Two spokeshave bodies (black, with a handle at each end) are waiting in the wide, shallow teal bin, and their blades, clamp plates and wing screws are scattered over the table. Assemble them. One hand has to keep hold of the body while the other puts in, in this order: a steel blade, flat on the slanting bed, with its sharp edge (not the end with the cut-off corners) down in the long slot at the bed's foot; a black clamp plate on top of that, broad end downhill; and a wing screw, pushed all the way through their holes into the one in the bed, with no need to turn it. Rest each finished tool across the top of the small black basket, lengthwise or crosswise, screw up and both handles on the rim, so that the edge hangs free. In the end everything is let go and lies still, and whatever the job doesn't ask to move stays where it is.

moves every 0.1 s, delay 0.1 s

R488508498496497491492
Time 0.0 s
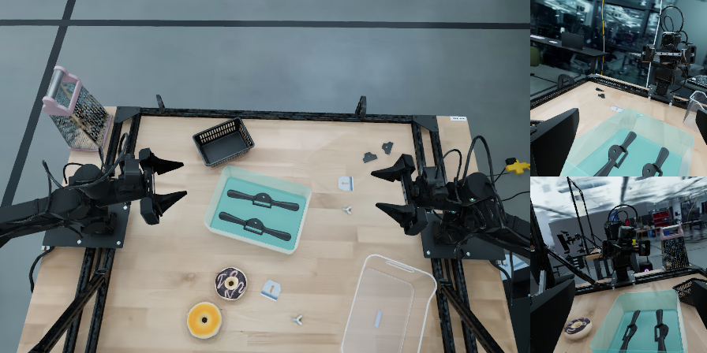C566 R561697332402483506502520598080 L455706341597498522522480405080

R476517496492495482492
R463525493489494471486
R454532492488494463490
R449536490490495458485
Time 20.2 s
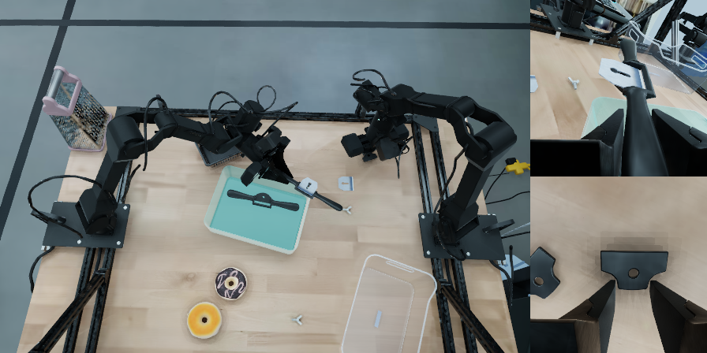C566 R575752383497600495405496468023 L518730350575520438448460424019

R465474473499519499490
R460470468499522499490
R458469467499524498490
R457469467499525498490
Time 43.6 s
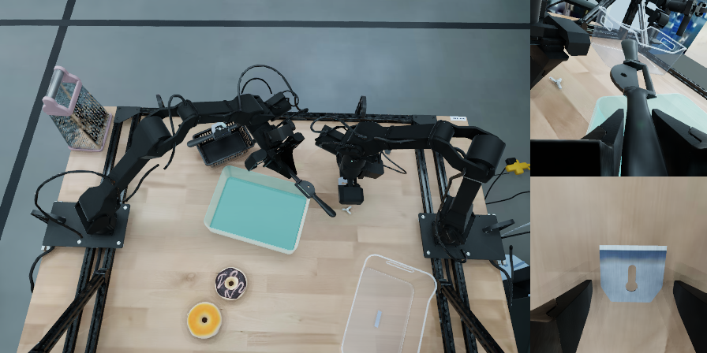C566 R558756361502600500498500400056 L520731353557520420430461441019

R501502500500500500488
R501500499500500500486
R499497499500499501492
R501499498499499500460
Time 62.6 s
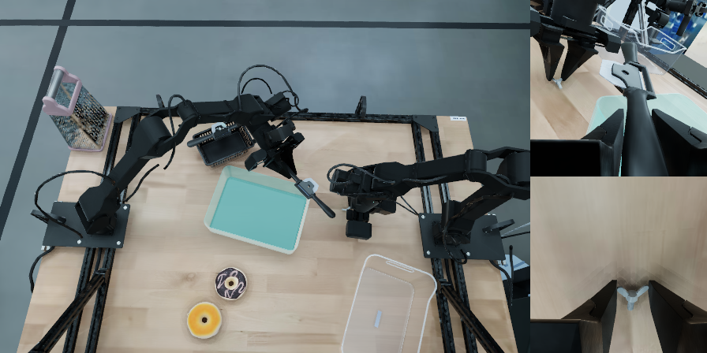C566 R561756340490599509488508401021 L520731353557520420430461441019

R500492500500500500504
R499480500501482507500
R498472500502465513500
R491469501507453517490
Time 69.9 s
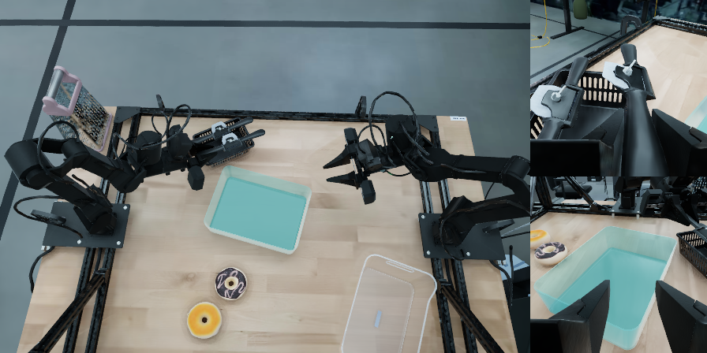C566 R538715348405527482482502598031 L466734375586530541545492411019

L492505502
L497500502
hold
hold
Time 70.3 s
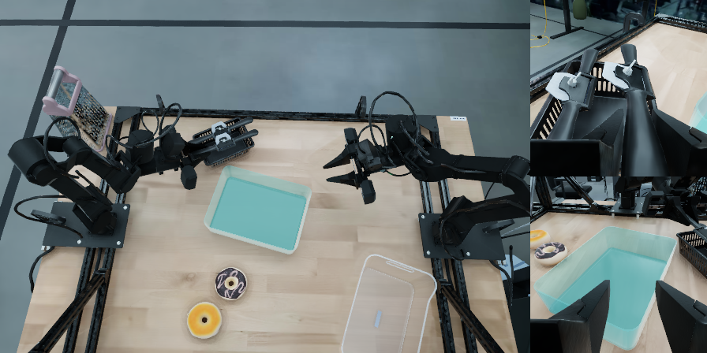C566 R538715348405527482482502598031 L463735375586530541545492411019

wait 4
L501503501
L501506501
L500508502499500499490
L500509501499501499490
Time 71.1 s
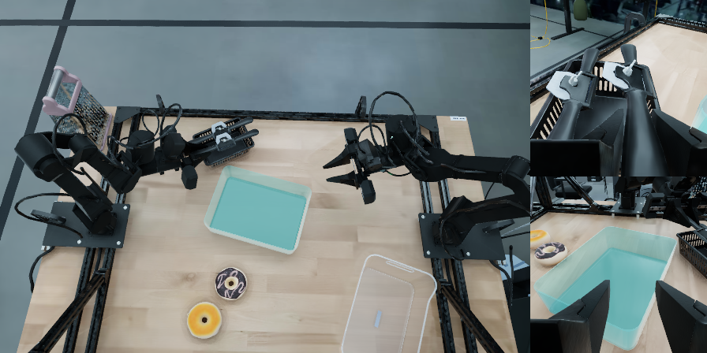C566 R538715348405527482482502598031 L463737376586529541545492411019

L500510500
L500510499
L499506499499500500514
L499502500
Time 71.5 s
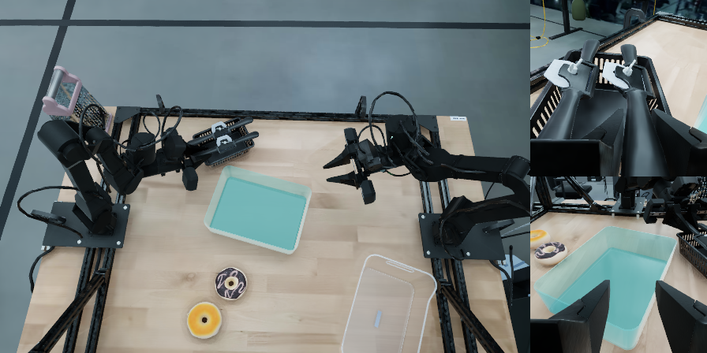C566 R538715348405527482482502598031 L463740376587529540544491411019

L499501500500500500506
hold
L500502499500500500504
L499502499499500500505
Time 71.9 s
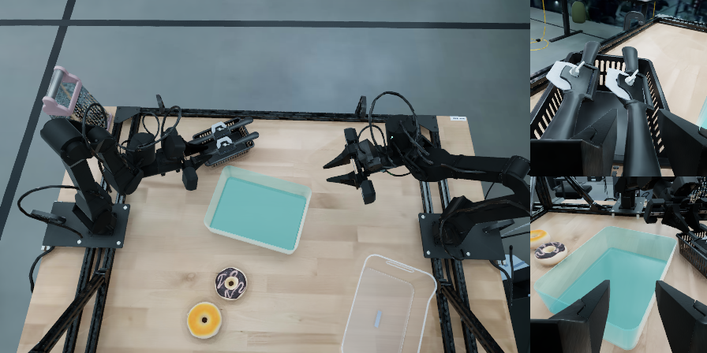C566 R538715348405527482482502598031 L463740376587528540544492411028

L498490499
L498478499
L491464495
L485452493
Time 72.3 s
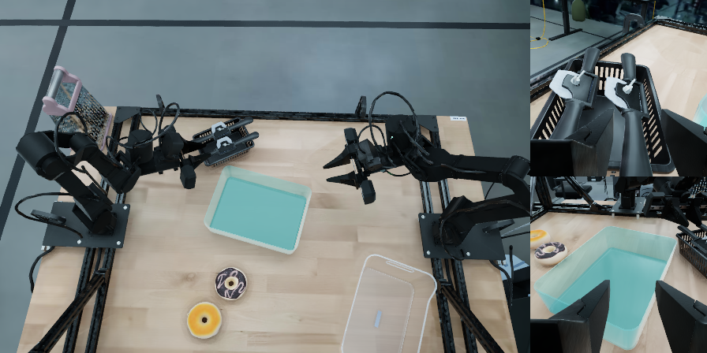C566 R538715348405527482482502598031 L462734376587528540544491411032

L489469495
L496490498
hold
hold
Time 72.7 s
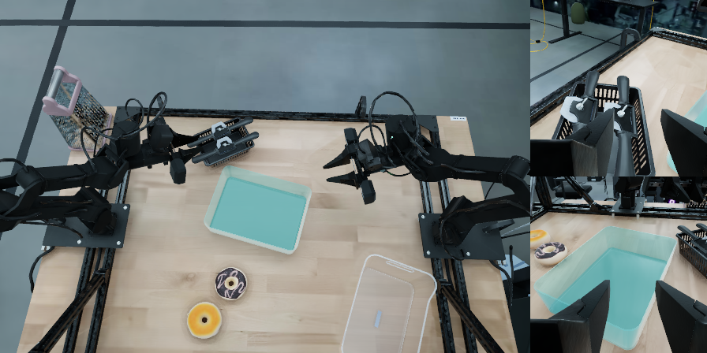C566 R538715348405527482482502598031 L459723374587528540544490411032

hold
hold
hold
hold
hold
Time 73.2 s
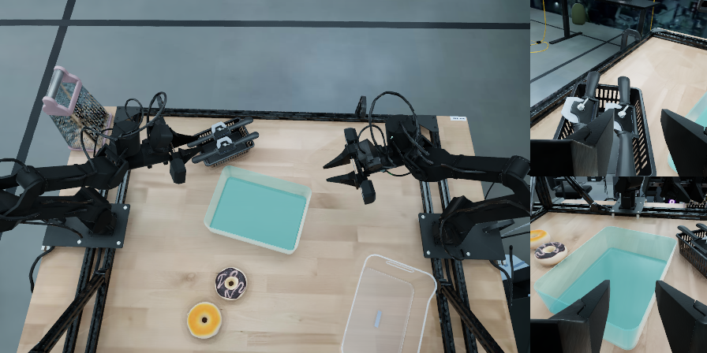C566 R538715348405527482482502598031 L459724374587528540544491411032

hold
hold
hold
hold
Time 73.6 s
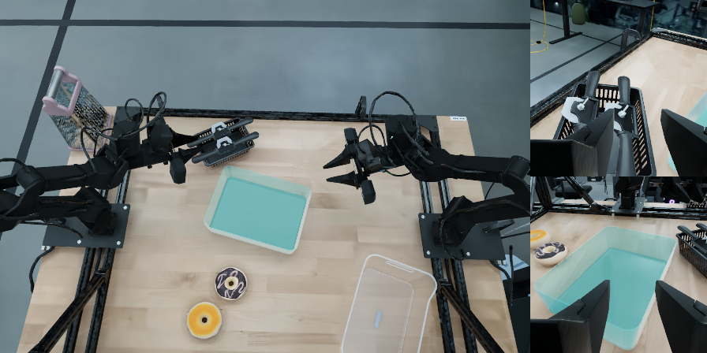C566 R538715348405527482482502598031 L459724374587528540544491411032

hold
hold
hold
hold
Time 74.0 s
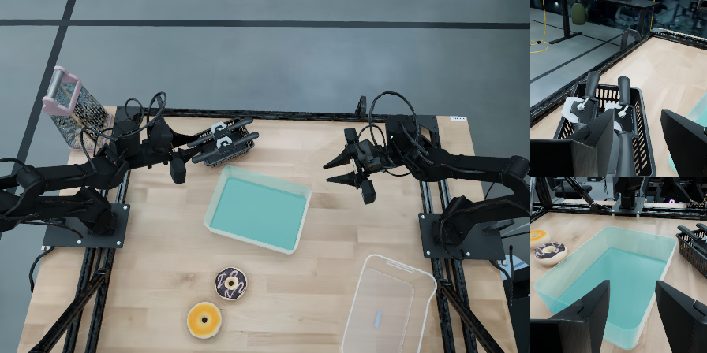C566 R538715348405527482482502598031 L459724374587528540544491411032

done
